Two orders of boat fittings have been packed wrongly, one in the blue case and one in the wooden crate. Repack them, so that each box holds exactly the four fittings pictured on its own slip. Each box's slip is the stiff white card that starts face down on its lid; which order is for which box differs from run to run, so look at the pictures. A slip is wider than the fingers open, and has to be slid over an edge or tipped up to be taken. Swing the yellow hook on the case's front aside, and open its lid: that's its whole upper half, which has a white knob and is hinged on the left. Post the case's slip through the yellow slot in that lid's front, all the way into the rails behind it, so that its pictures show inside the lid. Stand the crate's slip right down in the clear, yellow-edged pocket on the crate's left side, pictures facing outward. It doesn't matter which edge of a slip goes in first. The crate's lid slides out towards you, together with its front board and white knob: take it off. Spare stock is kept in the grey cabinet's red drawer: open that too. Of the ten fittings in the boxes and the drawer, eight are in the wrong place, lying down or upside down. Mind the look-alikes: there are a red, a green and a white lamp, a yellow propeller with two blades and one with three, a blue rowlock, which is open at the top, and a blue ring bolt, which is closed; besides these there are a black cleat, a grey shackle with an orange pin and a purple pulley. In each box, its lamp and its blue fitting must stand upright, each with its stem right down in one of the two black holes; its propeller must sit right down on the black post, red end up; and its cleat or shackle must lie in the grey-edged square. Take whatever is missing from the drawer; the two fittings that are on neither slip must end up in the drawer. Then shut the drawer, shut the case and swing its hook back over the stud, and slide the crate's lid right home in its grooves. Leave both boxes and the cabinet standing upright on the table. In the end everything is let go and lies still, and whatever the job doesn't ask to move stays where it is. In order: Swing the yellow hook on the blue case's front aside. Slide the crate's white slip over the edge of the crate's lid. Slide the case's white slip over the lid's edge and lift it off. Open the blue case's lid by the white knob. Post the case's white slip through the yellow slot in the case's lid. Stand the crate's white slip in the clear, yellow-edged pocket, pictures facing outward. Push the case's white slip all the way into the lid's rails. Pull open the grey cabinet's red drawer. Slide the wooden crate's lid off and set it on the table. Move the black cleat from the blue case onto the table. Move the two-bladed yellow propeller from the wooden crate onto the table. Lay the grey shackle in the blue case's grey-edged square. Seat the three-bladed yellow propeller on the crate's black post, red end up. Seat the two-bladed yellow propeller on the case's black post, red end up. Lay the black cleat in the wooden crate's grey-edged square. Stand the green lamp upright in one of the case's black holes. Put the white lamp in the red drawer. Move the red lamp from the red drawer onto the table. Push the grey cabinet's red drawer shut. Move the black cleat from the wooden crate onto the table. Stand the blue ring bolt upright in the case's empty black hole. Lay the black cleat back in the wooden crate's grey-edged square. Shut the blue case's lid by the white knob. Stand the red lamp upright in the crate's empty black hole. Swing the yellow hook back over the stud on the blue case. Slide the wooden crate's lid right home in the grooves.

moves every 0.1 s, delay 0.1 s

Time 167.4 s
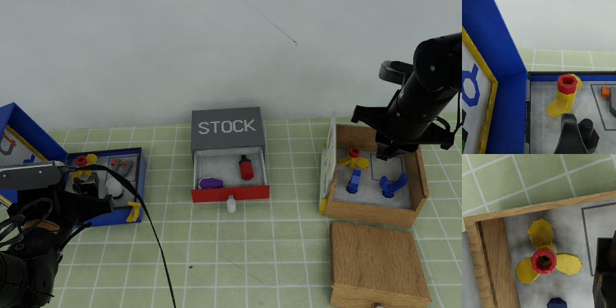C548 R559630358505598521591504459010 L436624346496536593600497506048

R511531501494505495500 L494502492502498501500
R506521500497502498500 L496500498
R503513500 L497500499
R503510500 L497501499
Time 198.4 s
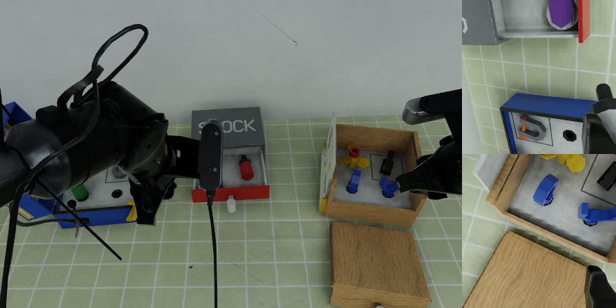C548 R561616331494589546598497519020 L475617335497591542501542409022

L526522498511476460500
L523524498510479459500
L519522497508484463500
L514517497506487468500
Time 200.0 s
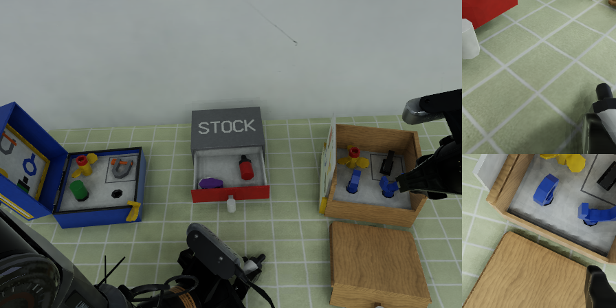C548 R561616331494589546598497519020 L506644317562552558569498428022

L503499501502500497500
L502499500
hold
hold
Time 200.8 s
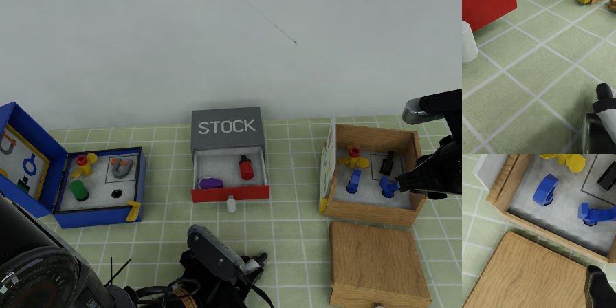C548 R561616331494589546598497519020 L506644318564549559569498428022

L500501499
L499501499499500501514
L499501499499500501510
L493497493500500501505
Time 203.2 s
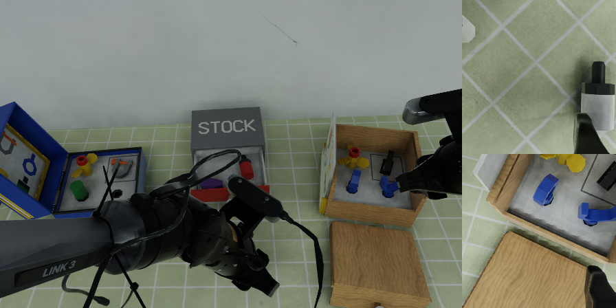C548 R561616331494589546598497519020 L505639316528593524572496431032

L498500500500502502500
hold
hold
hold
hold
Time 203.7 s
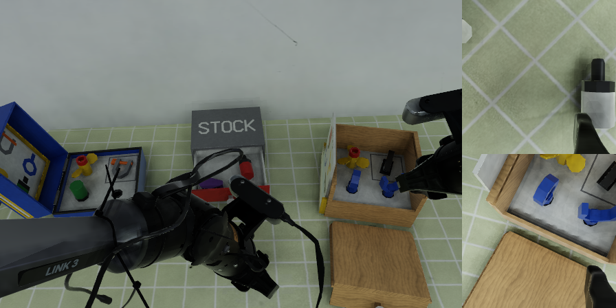C548 R561616331494589546598497519020 L505639315527593523571497430032

hold
hold
hold
L502502502499500501500
L504504504499501502500
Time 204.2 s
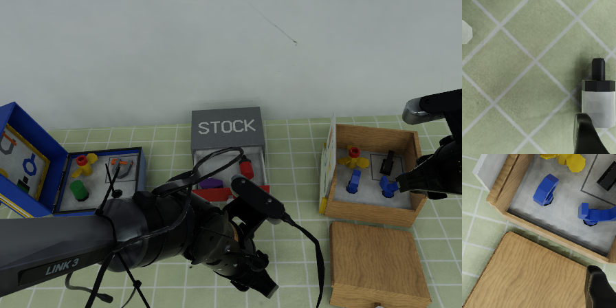C548 R561616331494589546598497519020 L504639315527594523571497429032

L505510505
L505516505
L506519505
L508519506
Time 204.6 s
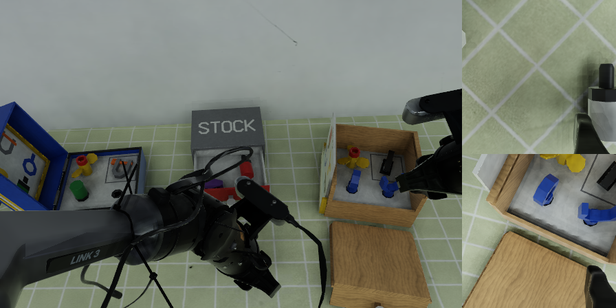C548 R561616331494589546598497519020 L505643317524595521570498429032

L508511506
L506504504
L505499503
L505498502
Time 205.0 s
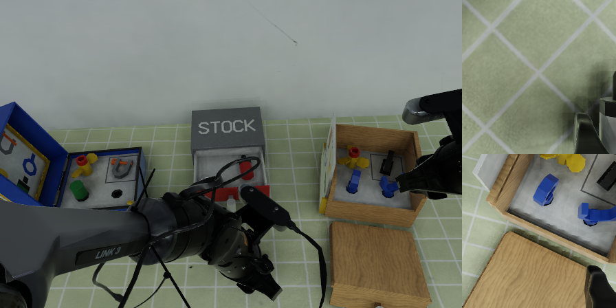C548 R561616331494589546598497519020 L506647318523595521570498429032

L504498502
L504498502
L503498502501499499495
L502499501501499499495
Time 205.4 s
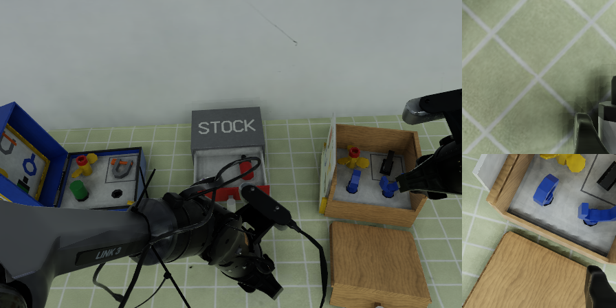C548 R561616331494589546598497519020 L507647318524595522570498428031

L501499500500499499492
L500500500500499500492
L500500499500500500492
L499500499500500500492
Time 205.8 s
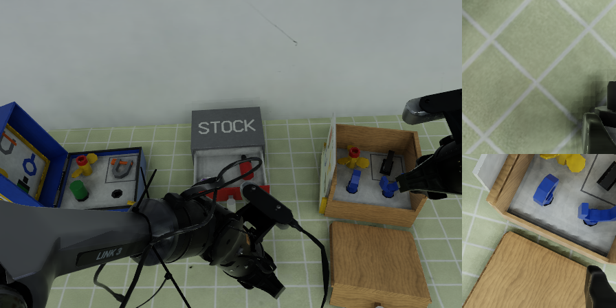C548 R561616331494589546598497519020 L507647318525594522570498428022

L499500499500500500495
L499501499500500500495
L499490499500500500506
L499479499
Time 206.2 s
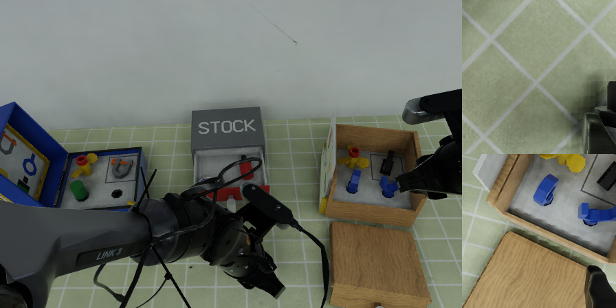C548 R561616331494589546598497519020 L507647318525594522570498429022

L499472499
L499469499
L499478499
L499488499
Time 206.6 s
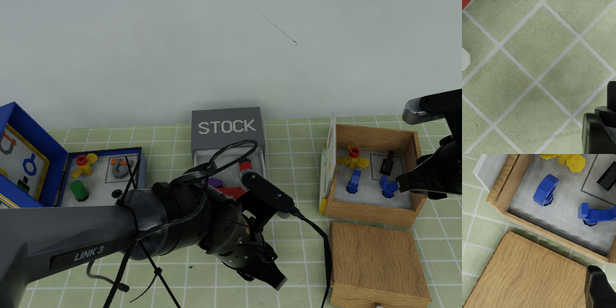C548 R561616331494589546598497519020 L507639318526594523570498429022

L499495499
L499497499
L499497499
L500496500
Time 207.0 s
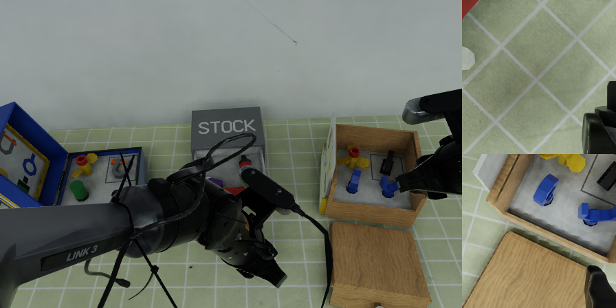C548 R561616331494589546598497519020 L507638318525594522570498429022

L500497500
L500498500
hold
hold
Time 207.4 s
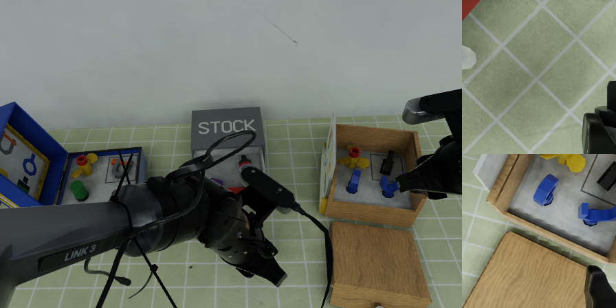C548 R561616331494589546598497519020 L507637318525594522570498429022

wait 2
L498500494493494497500
L496499489487488493500
L495498485482483489500
L494497484480480487500
L495495484479479486500
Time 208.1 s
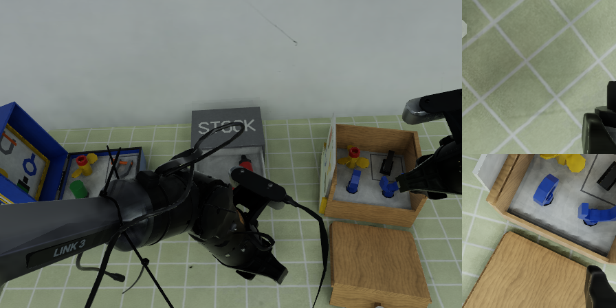C548 R561616331494589546598497519020 L507636315530594514578484439022

L497492485478480485500
L497483493480482484500
L496475501482484483500
L487474515493494491500
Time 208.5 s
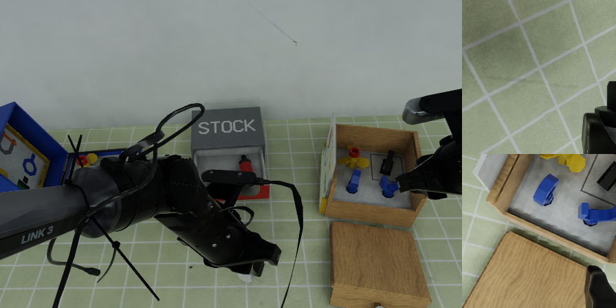C548 R561616331494589546598497519020 L505632313543590502584460464022

L480475527502503499500
L474482536511511508500
L469489540515515515500
L467496541516516519500
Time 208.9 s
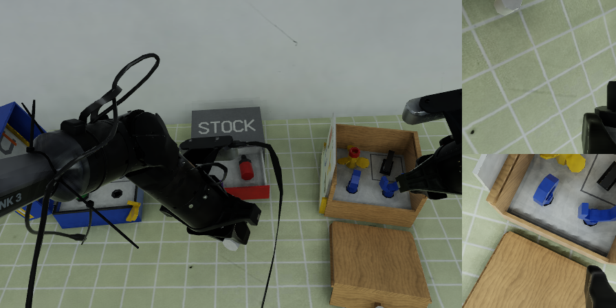C548 R561616331494589546598497519020 L500623322545589504583460461022

L466500542516516521500
L468500544515515521500
L470499546515515521500
L473499548514515520500
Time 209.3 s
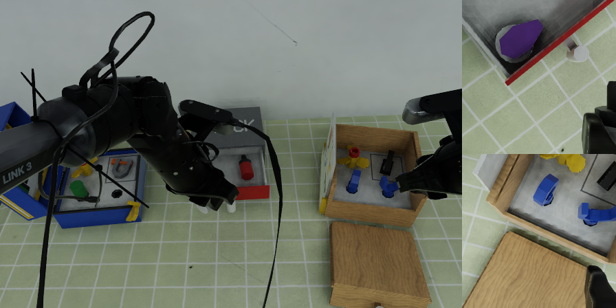C548 R561616331494589546598497519020 L490621335526595515580488441022

L476500549513515519500
L483505549510516515500
L489510549508517512500
L503521541502516502500
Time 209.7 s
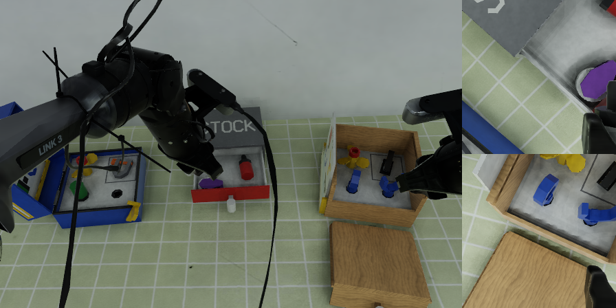C548 R561616331494589546598497519020 L485620351511596527568512428022

L514529533496515494500
L521531520492512487500
L526528511490509483500
L518518504493505487500
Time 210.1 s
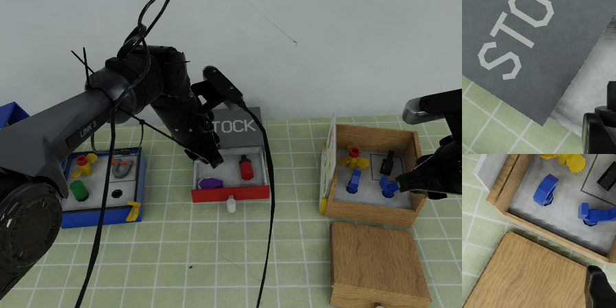C548 R561616331494589546598497519020 L489628361521595522556507418022

L510509502496502493500
L503504501498501497500
L500502501
L499504500
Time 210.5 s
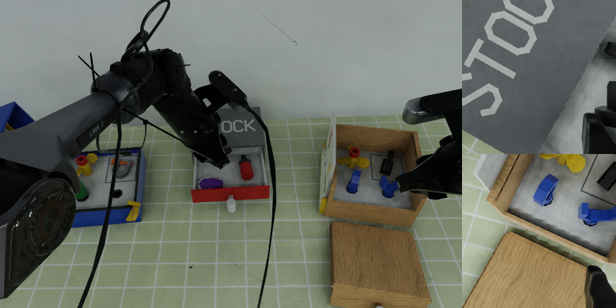C548 R561616331494589546598497519020 L493631362528594518554500416022

L499505500
L499510500
L499515500
L499518501
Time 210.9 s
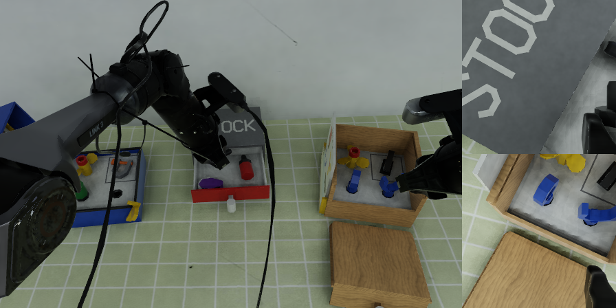C548 R561616331494589546598497519020 L493632362529594517554498416022

L500520502
L500514502
L500508502
L500503502
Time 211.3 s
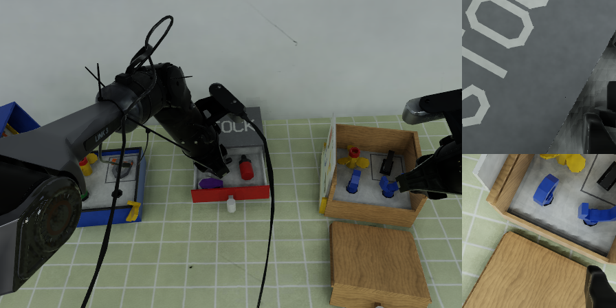C548 R561616331494589546598497519020 L493637361529594515554497416022

L500502502
L500502501
L500502501
L500502501
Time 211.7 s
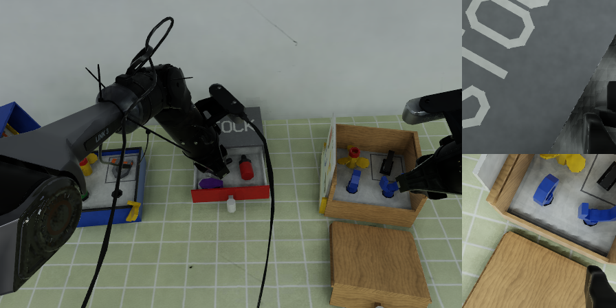C548 R561616331494589546598497519020 L493637362529594516554497416022

hold
hold
hold
hold
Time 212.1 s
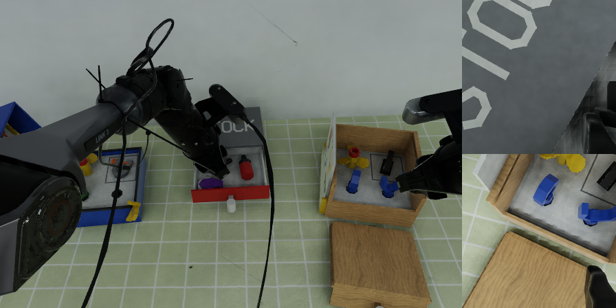C548 R561616331494589546598497519020 L493638362530594517554498416022

L499500500500500500514
L499500500500500500510
R486499507501498499500
R471497514501496498500
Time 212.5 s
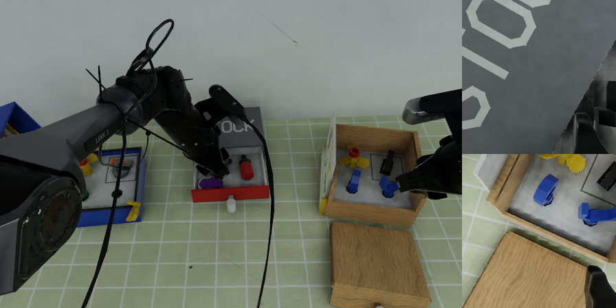C548 R561616331494588546598497519020 L493638362530594516554498416032

R453492525502498501500 L496488498
R443489531503501504500 L493477495
R438486534502505508505 L479469487499492501500
R436485535502507511505 L466467479498484501500
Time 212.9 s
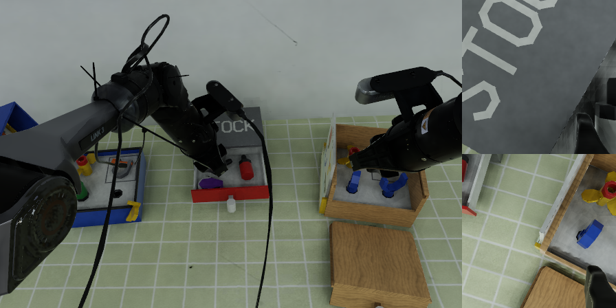C548 R547612338491587549597498522020 L492636362530594518554499416032

R436493533500509511505 L449470469497473501500
R435500532499511511500 L438474465498465502500
R438520526497510505500 L433475465502460501500
R442536521496508500500 L432475466505459500500
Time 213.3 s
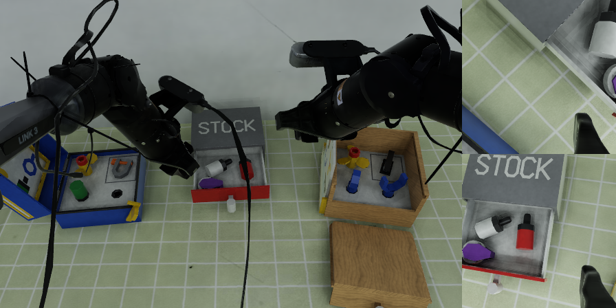C548 R521609351483583552598512513026 L476624351523595522577496436032

R453551512496505492500 L434475467509460498500
R463558505497503487500 L437476469511461497500
R477551500498501487505 L450479476512469497500
R486541499499500488505 L461483482511476498500
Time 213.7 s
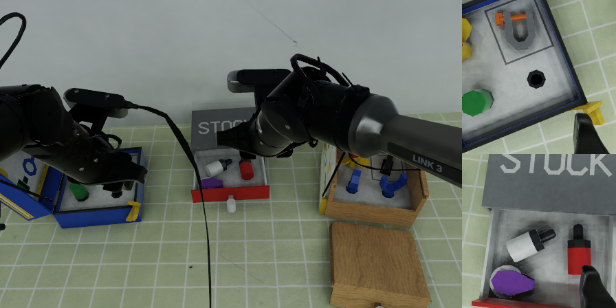C548 R504625355491586550600506508028 L454616340512592538597498476032

R494522500500500492500 L477489491507486499500
R500509502500501495500 L489494497504493500500
R503502501 L495497501
R504500501 L497498501
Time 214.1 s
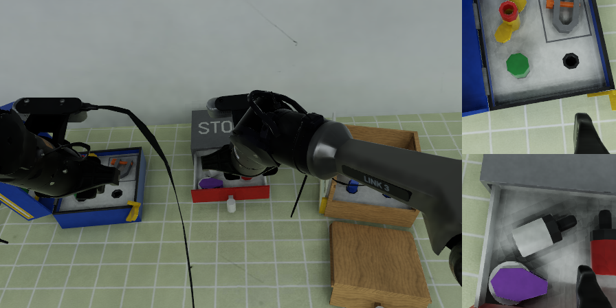C548 R501632354497587549600499509031 L447613336507589545600497492032

R504502501 L498497501
R504502501 L498497501
R503502501 L498498501
R502501500
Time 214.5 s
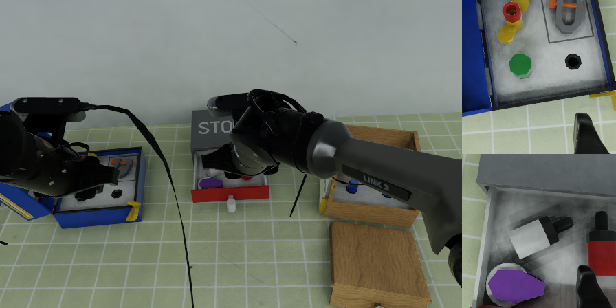C548 R501632354498587549600498508031 L446613337506589546600497492032

hold
hold
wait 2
R499508505
R499516509
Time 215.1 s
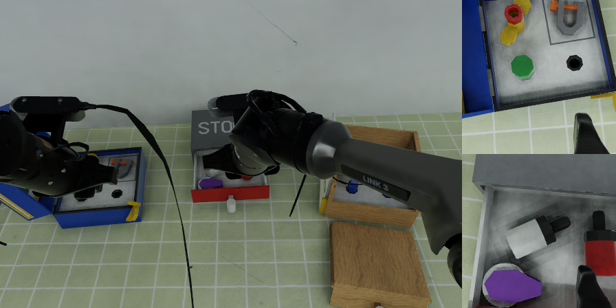C548 R502633354499587549600497508031 L446613337505588546600498492032

R499521512
R499522515
R499513512
R499504508
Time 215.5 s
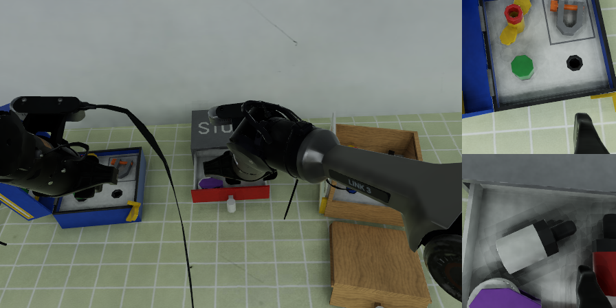C548 R501639357500588548600496507031 L446613337505588546600498492032

R498499504
R498497504
R498497503
R498497503
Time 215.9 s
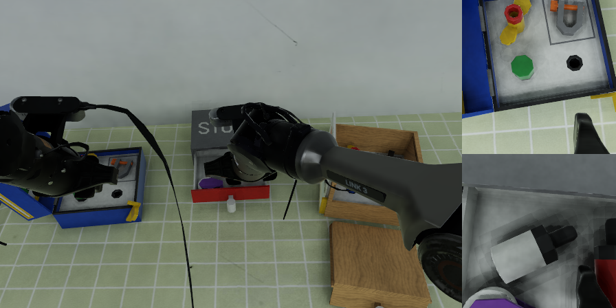C548 R501641358500588548600496507031 L446613337505588546600498492032

R499498503502500501495
R500499502501500501495
R500499501501500501492
R501500499500500500492
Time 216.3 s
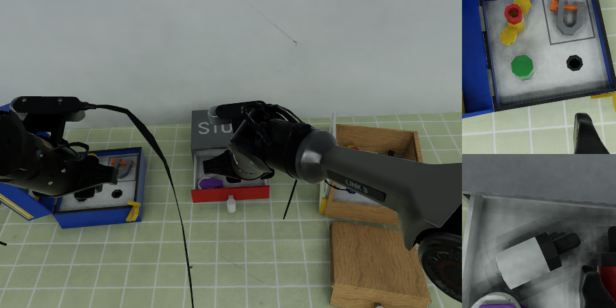C548 R501640359499587550600497508025 L446613337505588546600498492032

R501501499500500500492
R501501498499500500492
R501501498499500500495
R501501498499500500495
